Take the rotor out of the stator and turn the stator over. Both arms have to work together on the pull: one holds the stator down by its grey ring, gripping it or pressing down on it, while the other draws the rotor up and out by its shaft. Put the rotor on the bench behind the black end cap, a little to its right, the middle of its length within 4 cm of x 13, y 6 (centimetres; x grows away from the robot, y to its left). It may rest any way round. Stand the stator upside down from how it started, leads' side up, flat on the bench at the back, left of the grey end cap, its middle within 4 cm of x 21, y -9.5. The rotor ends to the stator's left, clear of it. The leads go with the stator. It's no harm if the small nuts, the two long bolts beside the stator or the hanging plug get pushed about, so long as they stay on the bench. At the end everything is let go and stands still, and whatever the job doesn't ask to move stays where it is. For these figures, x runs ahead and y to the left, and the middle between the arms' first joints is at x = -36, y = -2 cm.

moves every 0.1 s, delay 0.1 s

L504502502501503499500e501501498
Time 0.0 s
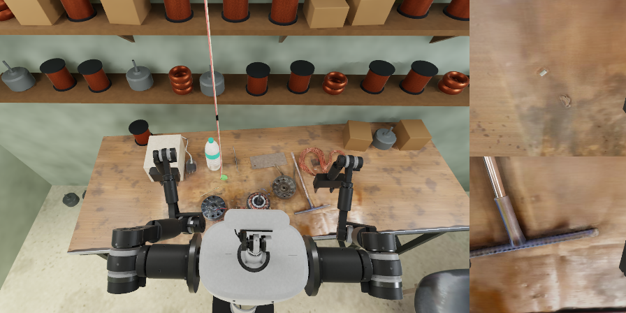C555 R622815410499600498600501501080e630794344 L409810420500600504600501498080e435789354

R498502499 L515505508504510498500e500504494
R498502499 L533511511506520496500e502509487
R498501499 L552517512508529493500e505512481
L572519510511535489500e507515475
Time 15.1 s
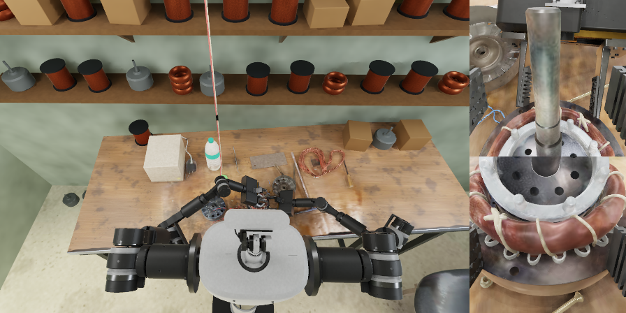C555 R545830399411542518520500598066e671781328 L542810400581559500496506400061e420796350

L501502501
L502502500
L502502500
L501502500
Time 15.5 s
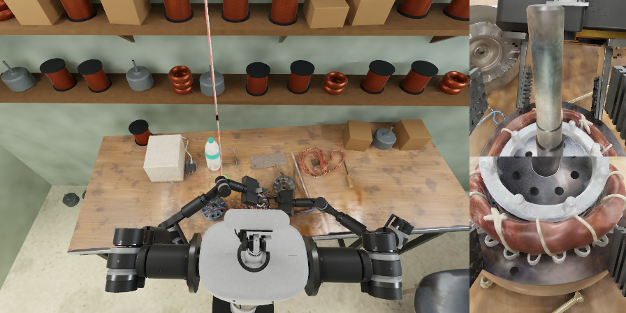C555 R545830399411542518520500598066e671781328 L543811400581559500496506400061e420796350

L501502500
L501502500
L502501500
L502501500
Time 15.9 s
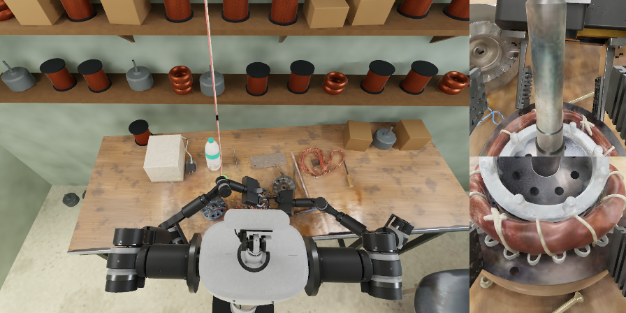C555 R545830399411542518520500598066e671781328 L543811401581559500496506400061e420796350

L502502500
L501502500
L501502500
L502502500
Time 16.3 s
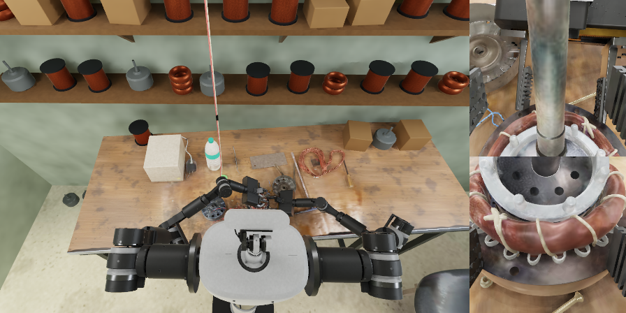C555 R545830399411542518520500598066e671781328 L544812401581559500496506400061e421796350

hold
hold
hold
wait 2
R500500500 L500500500500500500460
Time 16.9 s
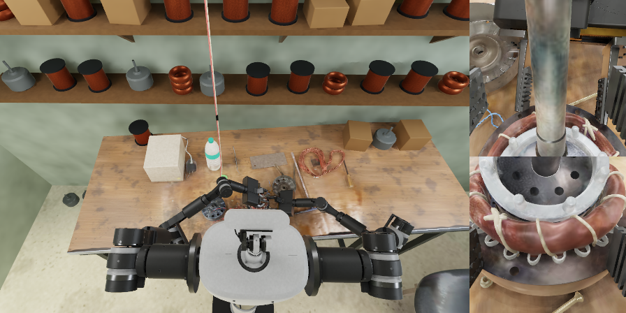C555 R545830399411542518520500598066e671781328 L544813401581559500496506400061e421796349

R500499500 L501501500500500500460
R500499499 L501501500500500500460
R500498499 L501501499500500500476
L501500500501500500488
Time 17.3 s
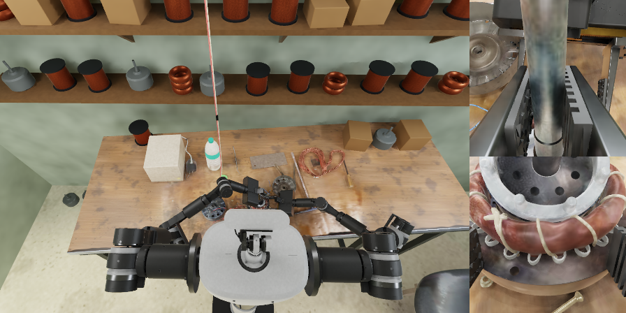C555 R545830399411543518520500598066e671781329 L544813401581559500496506400013e421796349

R499499500 L500500500501500500488
L500500500500501500488
R498500499
R498500499
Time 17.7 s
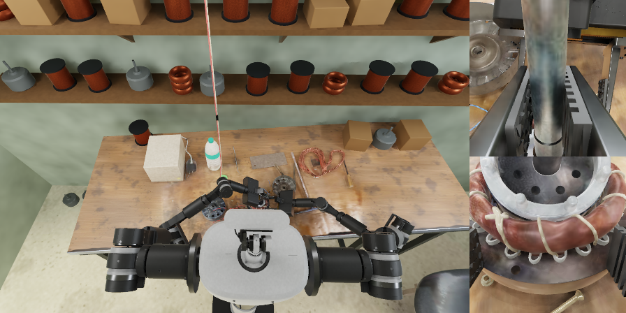C555 R545830399412543518520500598066e671781329 L545813401581559500496505400013e421796349

R499501499
R499502499
hold
R500502500
R500502500
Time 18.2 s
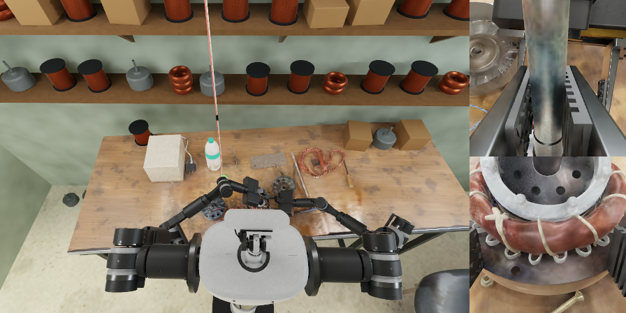C555 R545830399412543518520500598066e671781329 L545813401581559500496505400013e421796349

R500503500
R500503500
R500503500
R500502499
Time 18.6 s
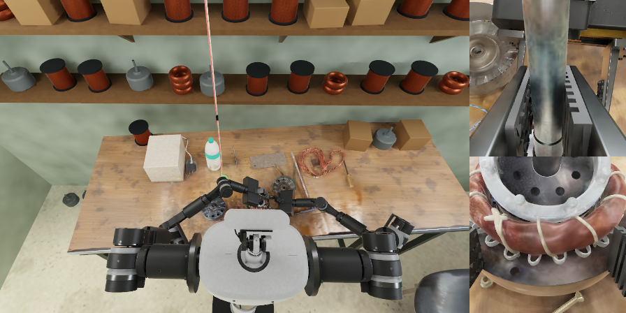C555 R545830399411543518520500598066e671781329 L545813401581559500496505400013e421796349

R500502499
R500502500
R500502500
R500503500
R500502500
R500502499
R500502500
R500502500
R500502499
R500502499
R500502500
R500502500 L499497500501500497490
R500502499 L497493500500500494490
R500502499 L495491500499500490490
R500502500 L493489501498500488490
R500502500 L492489501497500487490
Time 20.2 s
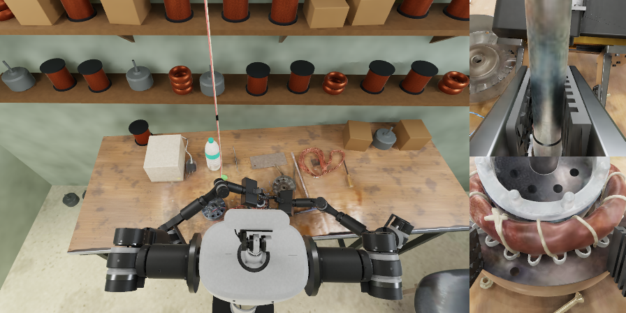C555 R545830399411543518520500598066e671781329 L543811400586550499495505400013e418798346

R500509498 L492489502497499486490
R498503498 L491490502497499486490
R498513497e496503500 L491491501497499487490
R499504499 L492492502497499488490
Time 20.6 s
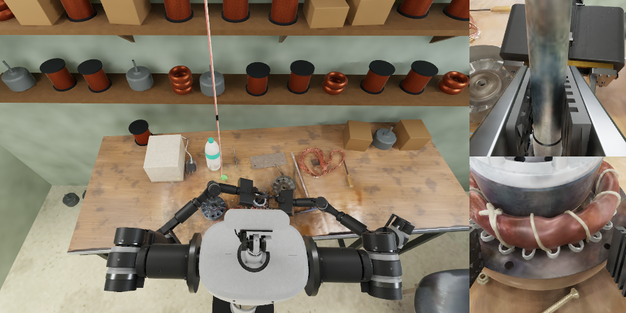C555 R546830400412543519521500598066e671781329 L540806400595531497496502400013e413801341

R500502499 L492491502498500488490
R500502499 L495490501498500493490
R500502499 L498488501
R500502498 L499486501
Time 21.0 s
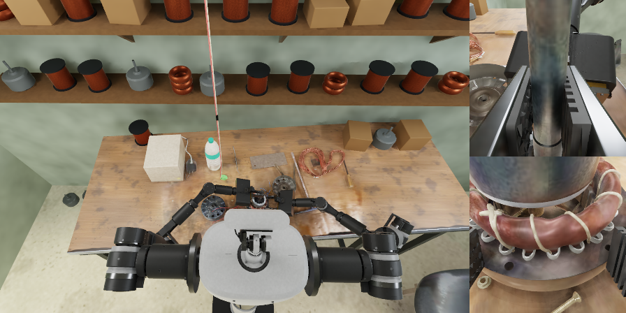C555 R545830400412543519521500598066e671781329 L538803400598519496496499400013e412802338

R500502498 L499486501
R500502499 L498486500
R500502499 L497486500
R500502499 L496487501
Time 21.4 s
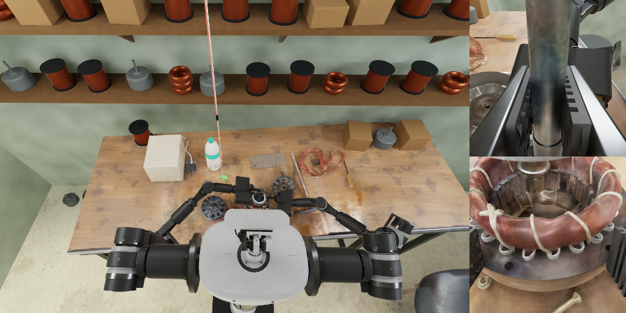C555 R545830400412543519521500598066e671781329 L538797400598519496496499400013e411802339

R501502499 L495487501
R500502499 L495487501
R500502499 L495487501
R501502499 L497492501
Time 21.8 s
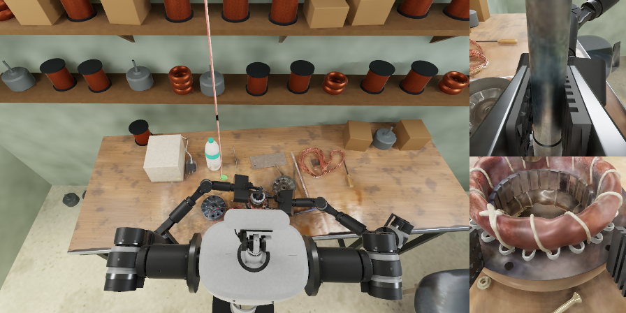C555 R545830400411543519521500598066e671781329 L536793400598519496496499400013e410801340

R501502499 L499496501
R500502499
R500502499
R500502499
R500502499
R501502499
R501502499
R500502499
R500502499
R501502499
R500502499
R500502499
R501497499 L496501500505504504490
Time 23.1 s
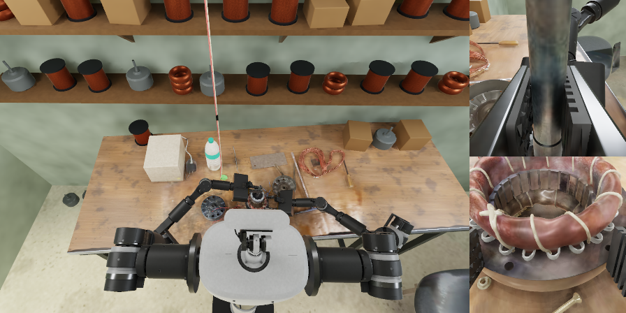C555 R545830400411543519521500598066e671781329 L535791401598519496496500400013e409800342

R501493499 L490502500509508508490
R501491499 L487502503511510510490
R501489499 L487502504512510510490
R501491500500500499500 L487504504512509510490
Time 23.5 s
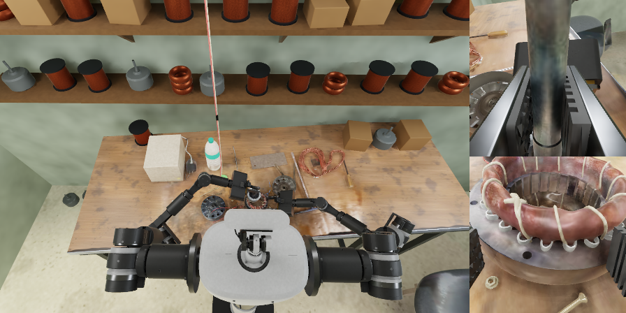C555 R545829398412543518520500598066e672780329 L532792400595528489486508401013e406796348

R501493500500499498500 L488506503511510510490
R501493500500499496500 L488507503511510510490
R501493501500499495500 L487507504511509509490
R500494501500499497500 L492504503507506505490
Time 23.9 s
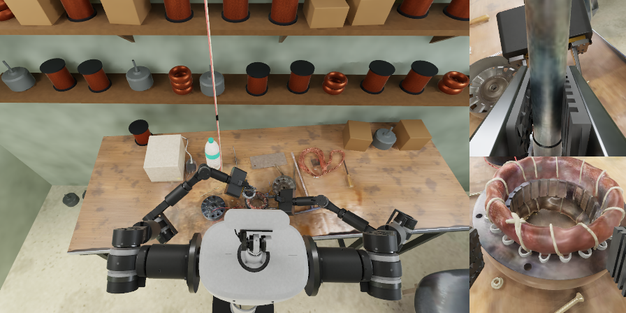C555 R545826398413546517520500598066e674777332 L527795401588544481470521407013e403789359

R500494501500499497500 L493505503507506506490
R500494499500499495500 L490507502510508508490
R499495500501499497500 L492504502507506505490
R499494501501499497500 L492505502506506506490
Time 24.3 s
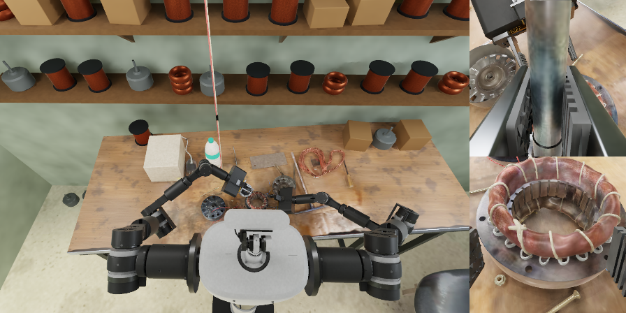C555 R545824399416552516519499598066e676772337 L522797402581555478457529415013e401783366

R499495499499499496500 L490508502509509508490
R499495500500499497500 L493504503507506505490
R498495500500499497500 L493505503507505506490
R497495497500498496500 L490509502510509509490
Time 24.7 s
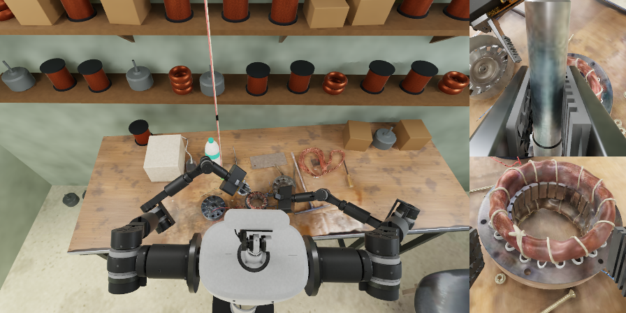C555 R545822398419556515518499598066e676768341 L519800403573564476446533422013e401779370

R498495499501499497500 L493505502507506505490
R497496499500499497500 L493505502507506505490e505497503
R496497498499499496500 L490509502510509508490e508496505
R496496499 L495505501506506505490
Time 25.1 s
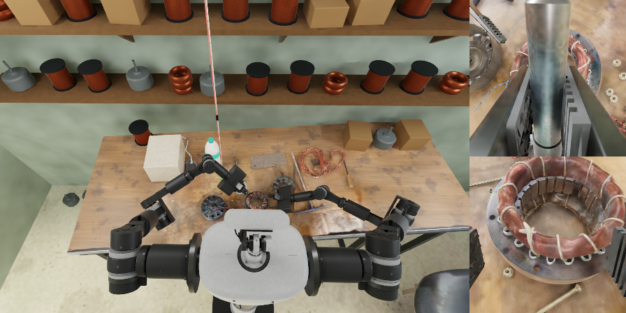C555 R545822397422561513516499599066e676766344 L515803403563574477435536433013e401776373

R496497498501499497500 L495504501506506506490
R496499497500499495500 L491508502510509509490
R493497497500498495500e493489517 L491509503512511509490e512499503
R493497497500498495500e493489517 L491509502511510509490e515504499
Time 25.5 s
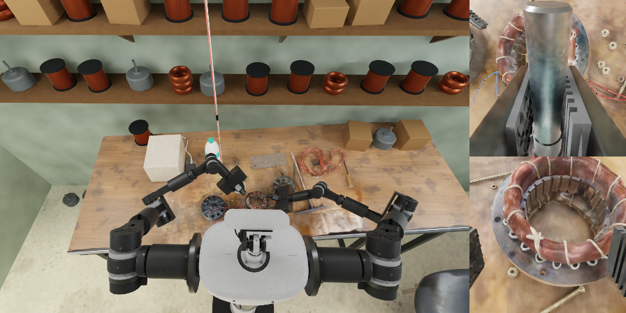C555 R543821396425566512515499599066e674764348 L511806404552583480424535446013e403773376

R494498497500498495500 L493509500510510509490
R494498497500499495500 L492510501510510509490
R493499496500499495495 L491510502511510509490e514505498
R492498496500498495495 L491511502511511510490e518511493
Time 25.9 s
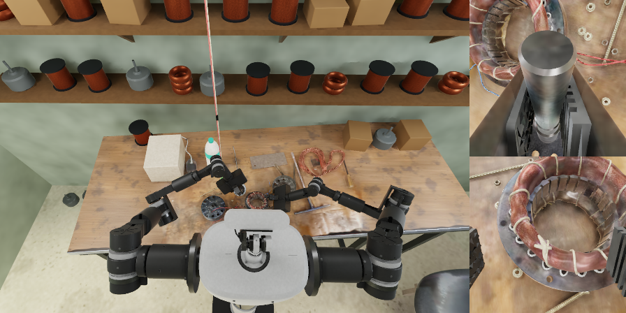C555 R541821395431571510513499599064e671761354 L507810405538592487412531464013e408772377

R493499496500498495500 L496510500510510509490
R493498497500498495500 L495511500510510509490
R493499496499499495500 L492511502511511509490e513509493
R493499497500499495500 L492511502511511510490e516515488
